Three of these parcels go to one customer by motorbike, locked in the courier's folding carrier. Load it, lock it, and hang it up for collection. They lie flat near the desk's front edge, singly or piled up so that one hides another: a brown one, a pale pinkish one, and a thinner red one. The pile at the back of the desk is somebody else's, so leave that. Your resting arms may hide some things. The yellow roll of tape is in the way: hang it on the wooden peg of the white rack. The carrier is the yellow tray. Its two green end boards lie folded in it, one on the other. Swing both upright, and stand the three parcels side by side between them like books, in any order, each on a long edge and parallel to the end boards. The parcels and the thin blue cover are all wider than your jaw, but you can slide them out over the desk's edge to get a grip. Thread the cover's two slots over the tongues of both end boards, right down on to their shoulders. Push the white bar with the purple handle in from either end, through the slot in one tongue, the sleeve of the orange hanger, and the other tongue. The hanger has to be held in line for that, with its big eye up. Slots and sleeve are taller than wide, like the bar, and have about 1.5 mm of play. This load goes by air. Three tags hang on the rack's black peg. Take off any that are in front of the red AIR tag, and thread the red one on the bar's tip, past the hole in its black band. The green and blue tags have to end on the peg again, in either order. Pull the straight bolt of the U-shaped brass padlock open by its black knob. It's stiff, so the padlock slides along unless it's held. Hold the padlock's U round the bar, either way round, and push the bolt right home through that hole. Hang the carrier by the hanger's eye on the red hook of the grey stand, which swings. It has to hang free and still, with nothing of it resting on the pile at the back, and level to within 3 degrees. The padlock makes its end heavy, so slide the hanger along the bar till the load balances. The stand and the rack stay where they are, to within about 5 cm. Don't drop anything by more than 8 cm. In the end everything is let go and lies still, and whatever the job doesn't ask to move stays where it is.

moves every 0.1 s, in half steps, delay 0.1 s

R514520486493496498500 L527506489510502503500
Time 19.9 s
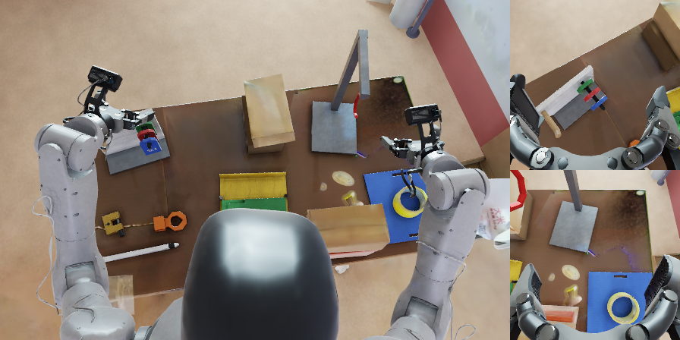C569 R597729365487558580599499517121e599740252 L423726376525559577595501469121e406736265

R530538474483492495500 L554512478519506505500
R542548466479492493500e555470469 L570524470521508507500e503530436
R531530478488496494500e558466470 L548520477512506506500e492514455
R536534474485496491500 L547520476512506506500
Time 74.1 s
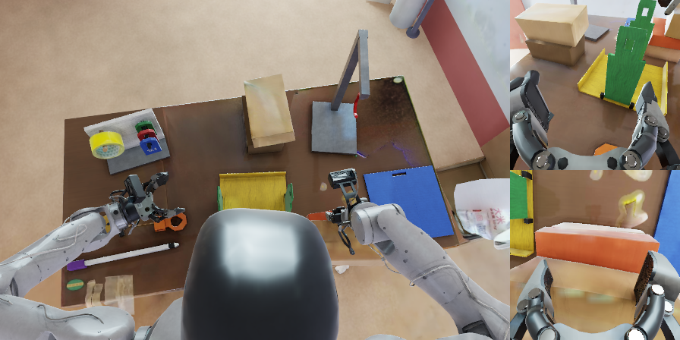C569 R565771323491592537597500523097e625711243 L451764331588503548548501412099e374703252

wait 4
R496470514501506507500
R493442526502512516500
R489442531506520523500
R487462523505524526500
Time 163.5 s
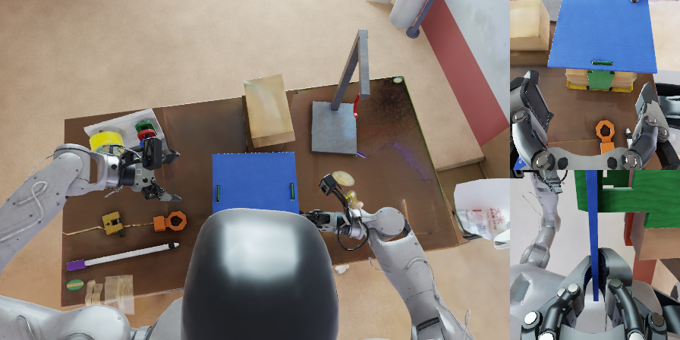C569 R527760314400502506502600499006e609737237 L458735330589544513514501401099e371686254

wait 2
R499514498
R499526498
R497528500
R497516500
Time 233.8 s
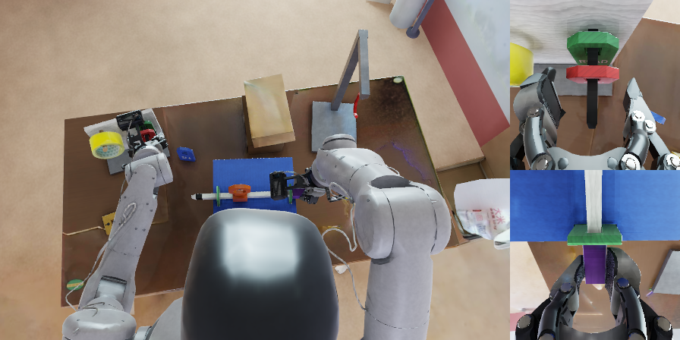C569 R534765332476597499495499600024e556643284 L422774375472567569593501537070e419745257

L496506511498498501500
L496500508
L501498504
hold
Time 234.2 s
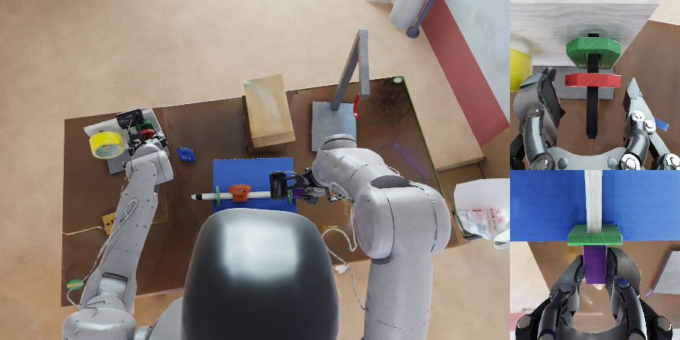C569 R534765332476597499495499600024e556643284 L421775377471567568593501538070e419745258

hold
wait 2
L498498501502500499460
L498498501502500499460
L500500500500500500460
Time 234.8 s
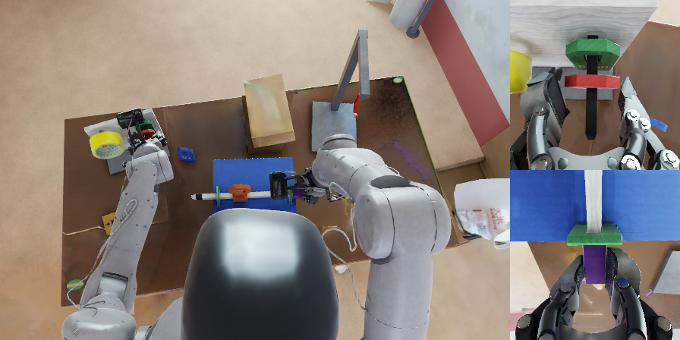C569 R534765332476597499495499600024e556643284 L421775377471567569593501538056e419745258

L502502499500500500460
L502502499500500500460
L500500500500500500460
hold
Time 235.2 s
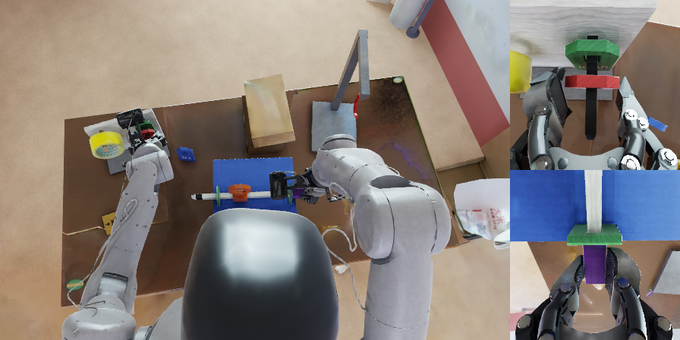C569 R534765332476597499495499600024e556643284 L421775377471567569593501538053e419745257

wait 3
L510496471499500498490
L519490444496498498490
L515494458
L516498459
L521500443
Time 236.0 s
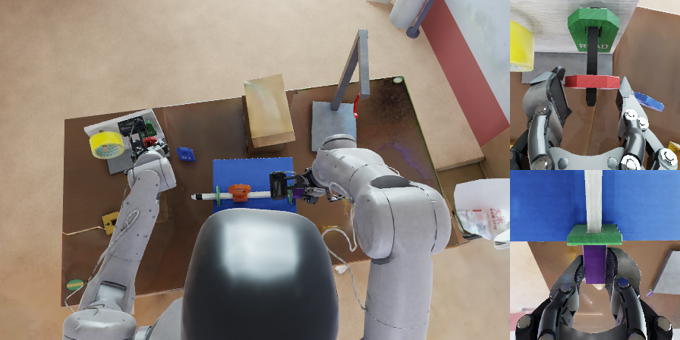C569 R534765332476597499495499600024e556643284 L424774369471568567592501539053e419747253

L524502443e515516448
L523500451504516502490e506512437
L527500450507528502490
L518504455508532507490
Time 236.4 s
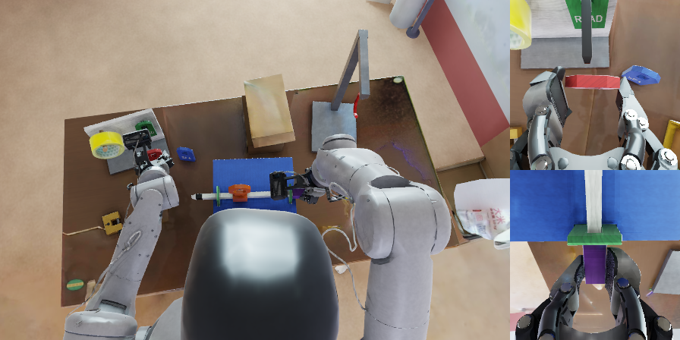C569 R534765332476597499495499600024e556643284 L429773359476566571595501531053e418748243

L515502465508534507490
L514500469508534507490
L512500470509532508490
L512502470509532508490
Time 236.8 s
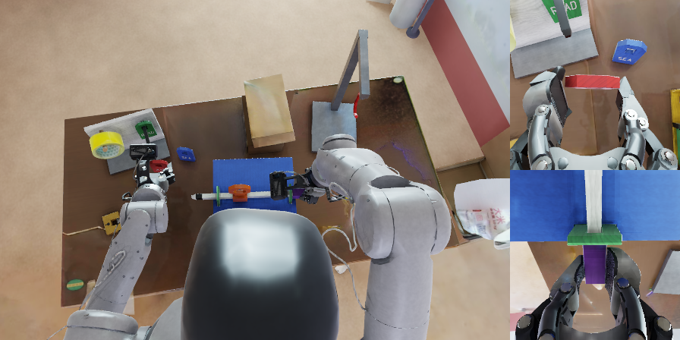C569 R534765332476597499495499600024e556643284 L433773353492561579600504507053e411746230

L513502472508534507490
L513500472508534507490
L510498471509534508490
L513500472509534508490
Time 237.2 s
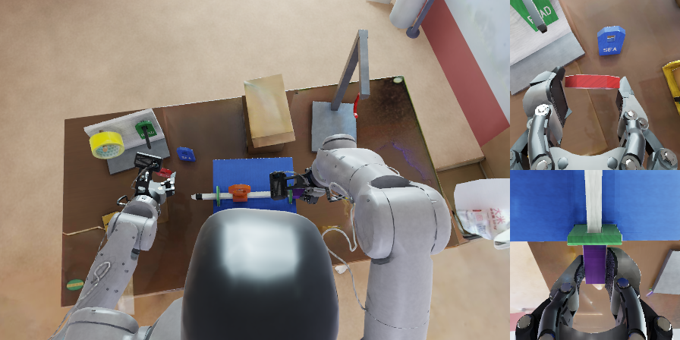C569 R534765332476597499495499600024e556643284 L437773347510555583598509482053e403741222

L513500472508534507490
L513500472505534506490
L512500473506534508490
L510500474505534506490
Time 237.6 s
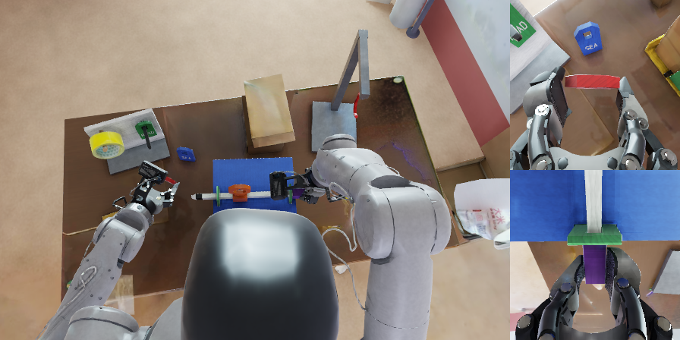C569 R534765332476597499495499600024e556643284 L441772342529551581589516458053e395734218

L509502473502534506490
L507500477501534507490
L510500477501534507490
L508496478499534506490
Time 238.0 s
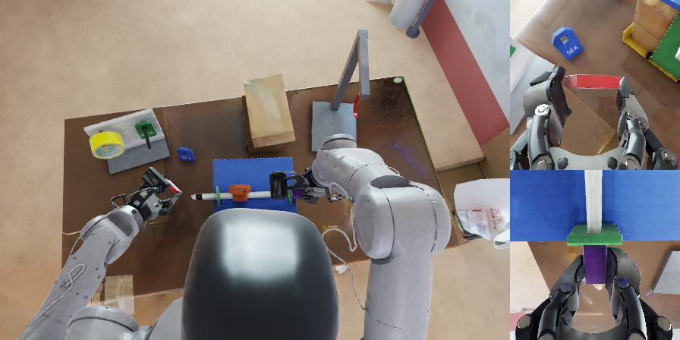C569 R534765332476597499495499600024e556643284 L445772336550551570572521434053e386726220

L507496479497536505490
L503494485495534507490
L504492486492534506490
L506492488488534504490
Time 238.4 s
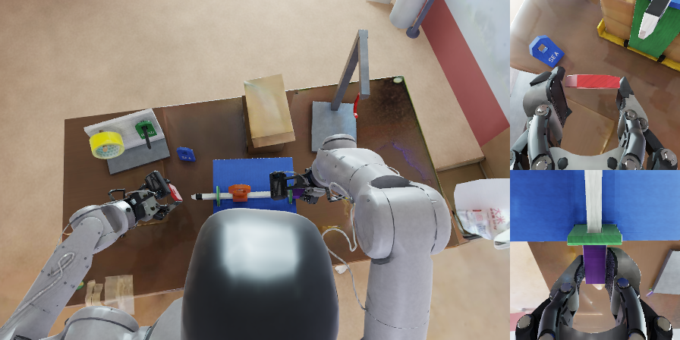C569 R534765332476597499495499600024e556643284 L446772331563555555554520418053e381721225

L502490493487532506490
L501490494487530506490
L502488493487530506490e478460566
L506488495485530507490e485460571
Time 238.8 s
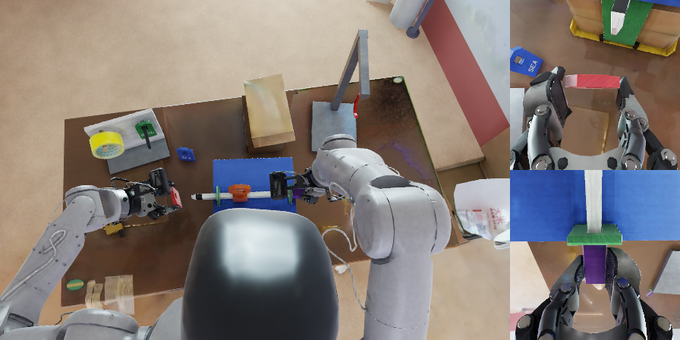C569 R534765332476597499495499600024e556643284 L448771328571562532533511406053e378717236

L508490494483532508490
L517490499491520505490
L523492507497508500490
L524496501e495482527
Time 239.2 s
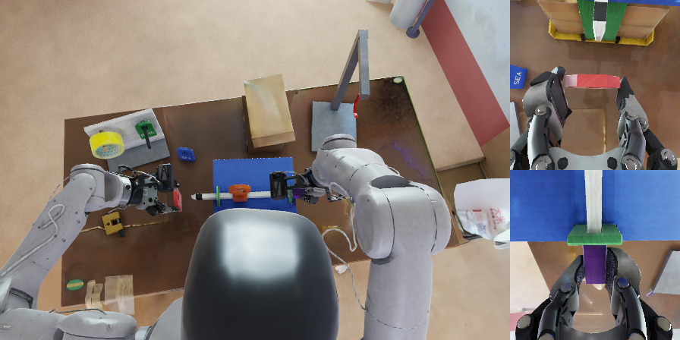C569 R534765332476597499495499600024e556643284 L450769327573567513515503401053e377713247

L518498501498504501490e494476525
L512498498497506502490
L516496500
L517496502500504500490
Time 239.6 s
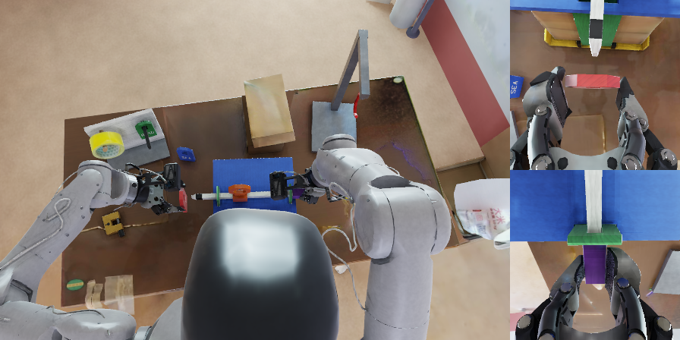C569 R534765332476597499495499600024e556643284 L454769327573568510513501401053e376710251

L516496500e499486518
L510496500e496482514
hold
hold
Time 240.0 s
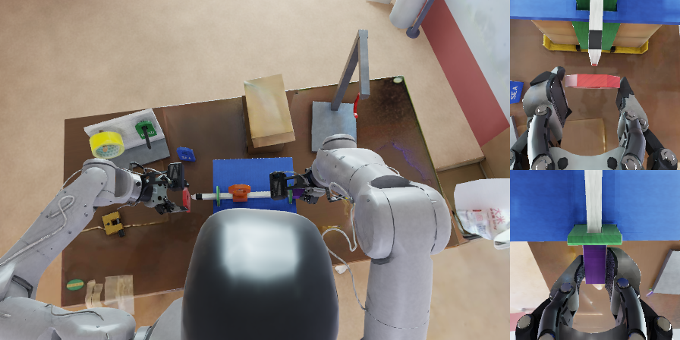C569 R534765332476597499495499600024e556643284 L456769327573568509511501401053e376709253

hold
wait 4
L507500499500502500490
L514502499
L523502500
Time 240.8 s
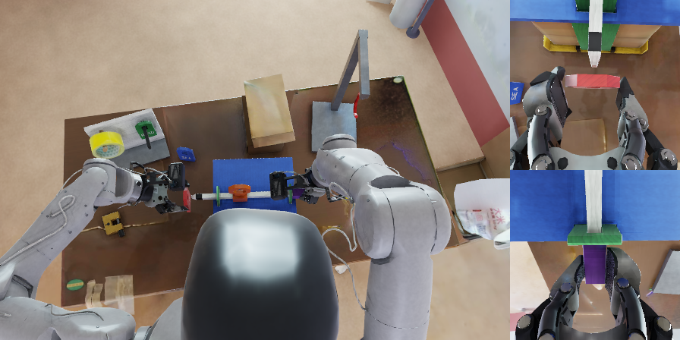C569 R534765332476597499495499600024e556643284 L456769327573568509511501401053e377709254

L528500500e504496518
L531498501e503492520
L527498499
L531500501
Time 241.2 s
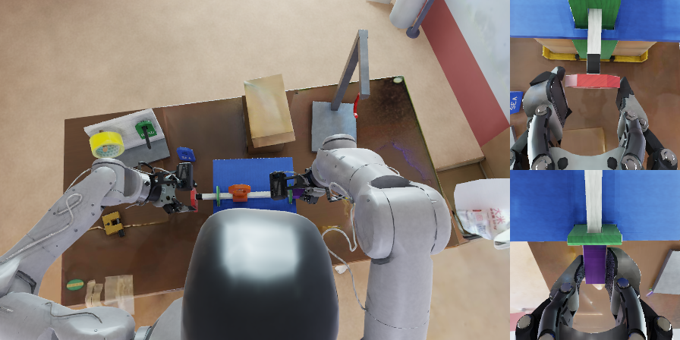C569 R534765332476597499495499600024e556643284 L462769327573568509511501401053e378710257

L534502501
L527500499
L522500498e504496515
L520500499e504492518
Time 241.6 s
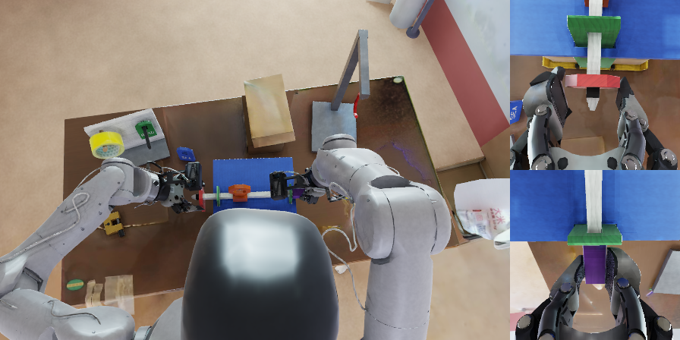C569 R534765332476597499495499600024e556643284 L467769328573568509511501401053e379711258

L516502500
L516502500
L517500499
L517500499
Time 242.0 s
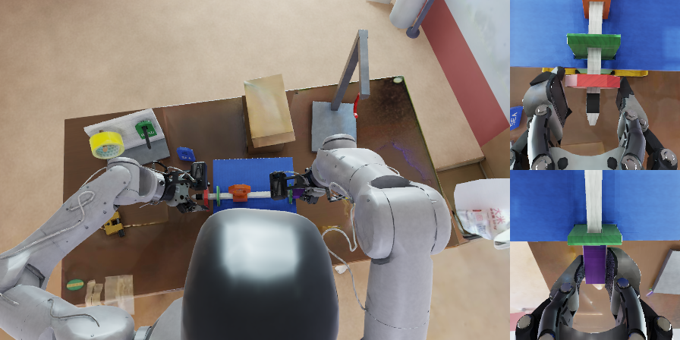C569 R534765332476597499495499600024e556643284 L470769328573568509510501401053e380711261

L514502499
L507502499e500492510
Le498490507
hold
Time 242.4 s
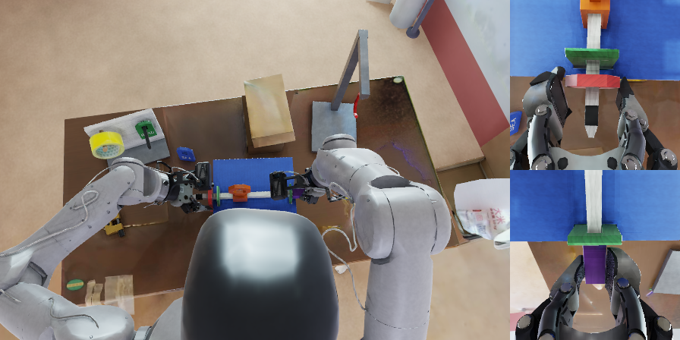C569 R534765332476597499495499600024e556643284 L473769328573568508510501401053e381711262

hold
hold
L499502498497500500519
L499500498497500500519
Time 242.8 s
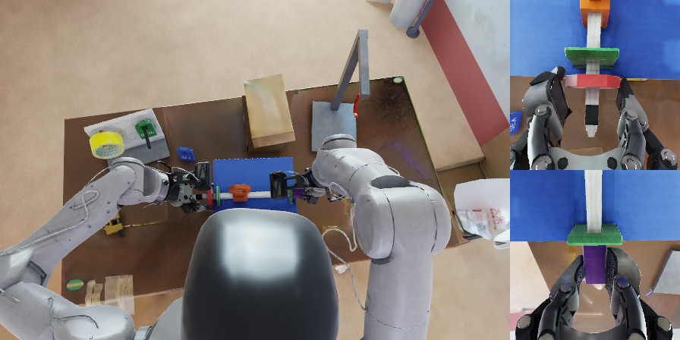C569 R534765332476597499495499600024e556643284 L473769328573567508510501401055e380710262

L498500501500500500516
hold
hold
hold
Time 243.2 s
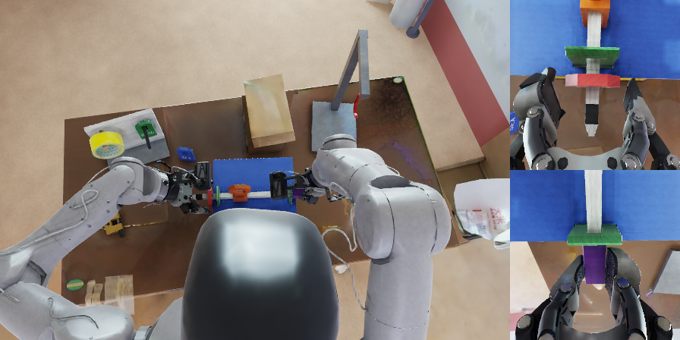C569 R534765332476597499495499600024e556643284 L472769328573567508510501401071e380709262

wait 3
L465478497498496501500
L429456495498492501500
L429492500498480504500
L449540500494470505500
L476540489494482502500
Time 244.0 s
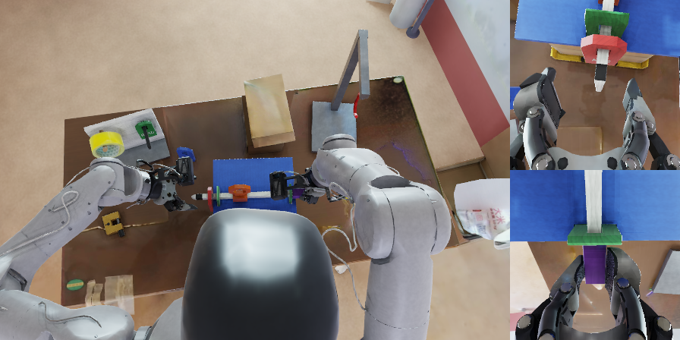C569 R534765332476597499495499600024e556643284 L461766329571568515521500402071e375703257

L478540492494480502500
L473552501494470502500
L471558502491466502500
L476550509494466502500
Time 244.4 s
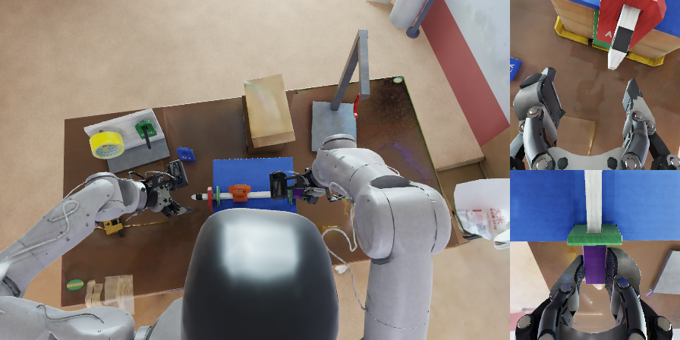C569 R534765332476597499495499600024e556643284 L455775329566570527540497409071e373702253

L481536518497466502500
L485528520498466501500
L491520525500466500500
L494516528500466500500
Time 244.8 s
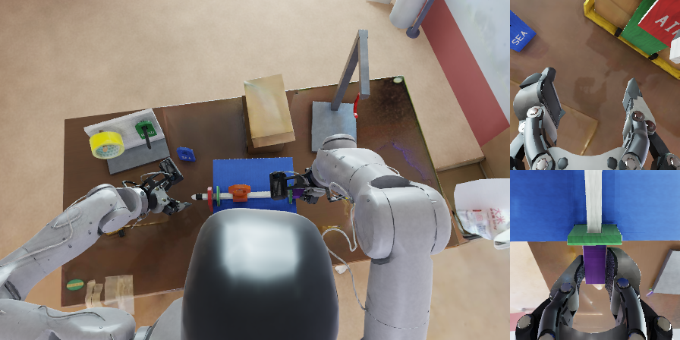C569 R534765332476597499495499600024e556643284 L450782335555572542563497423071e374703251

L498508532502466499500
L499504537502466499500
L501500540502468499500
L502498542504468499500
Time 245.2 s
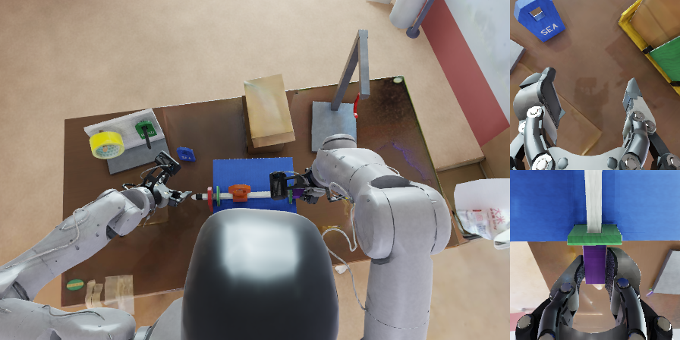C569 R534765332476597499495499600024e556643284 L448784343542571556581498442071e376708252

L502496544504466499500
L503494546504466499500
L505494529504480499500
L504494525504484499500
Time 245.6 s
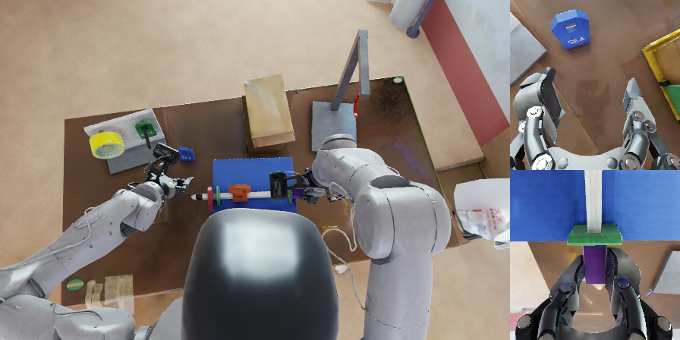C569 R534765332476597499495499600024e556643284 L447784351527569567593500463071e380715254

L496496531503478500500
L502496529502480499500
L504496518502490499500
L501496514502490499500
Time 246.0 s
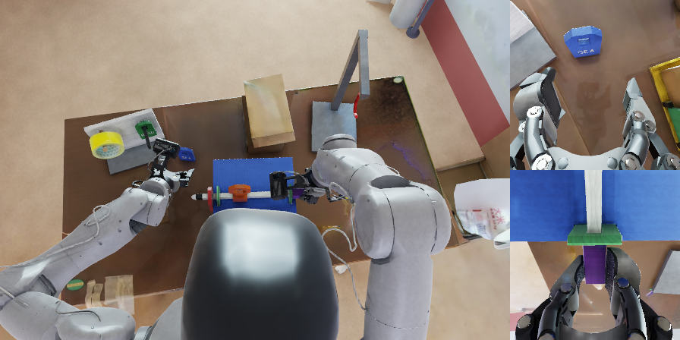C569 R534765332476597499495499600024e556643284 L447783356518568571597500475071e383719257

L498496517503488500500
L504496518503490500500
L502498516500490500500
L501500514500488500500
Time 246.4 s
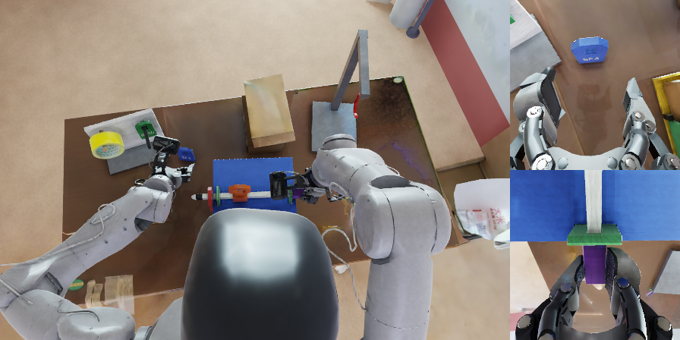C569 R534765332476597499495499600024e556643284 L446783360512567573599501483071e385721258

L500498516503488500500e518520504
L505500509502494499500
hold
hold
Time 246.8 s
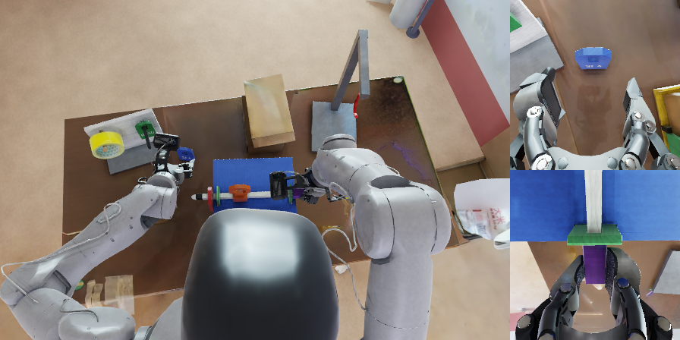C569 R534765332476597499495499600024e556643284 L446782362507566575599501489071e388724259

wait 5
L501520514
L503536526500498500500
L504536528
L503522520500498500500
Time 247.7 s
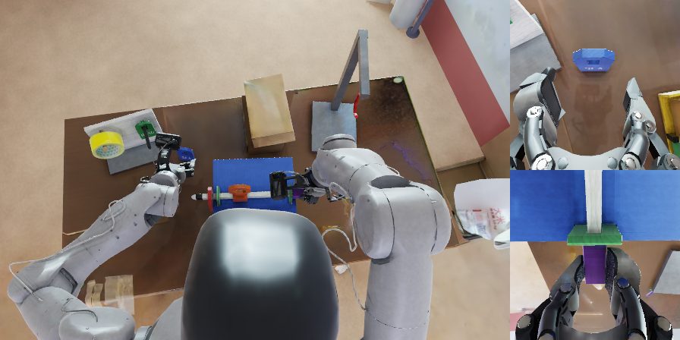C569 R534765332476597499495499600024e556643284 L447788365507567574599501490071e391726260

L502516519
L503512520
L502512519
L502508516
